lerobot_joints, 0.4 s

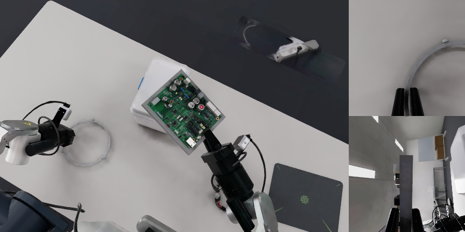R joints -34 -31 30 -89 18 -34 59, 410 12 277, 46 85 27, -2 32 -95, 15. L joints -3 86 -41 -99 5 13 1, 246 483 31, 46 3 -89, 8 -100 0, 5. Camera 151 -31 1102, 30 17 -94, 49 -87 0
{"right_j1.pos": -34.1, "right_j2.pos": -31.5, "right_j3.pos": 29.6, "right_j4.pos": -88.8, "right_j5.pos": 17.8, "right_j6.pos": -34.0, "right_j7.pos": 58.5, "right_grip.pos": 17, "left_j1.pos": -2.9, "left_j2.pos": 86.2, "left_j3.pos": -40.7, "left_j4.pos": -98.9, "left_j5.pos": 4.6, "left_j6.pos": 12.9, "left_j7.pos": 1.3, "left_grip.pos": 6}

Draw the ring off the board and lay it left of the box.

{"right_j1.pos": -47.7, "right_j2.pos": -21.4, "right_j3.pos": 40.7, "right_j4.pos": -66.9, "right_j5.pos": -1.6, "right_j6.pos": -30.5, "right_j7.pos": 36.6, "right_grip.pos": 0, "left_j1.pos": -2.9, "left_j2.pos": 86.2, "left_j3.pos": -40.7, "left_j4.pos": -98.9, "left_j5.pos": 4.6, "left_j6.pos": 12.9, "left_j7.pos": 1.3, "left_grip.pos": 0}
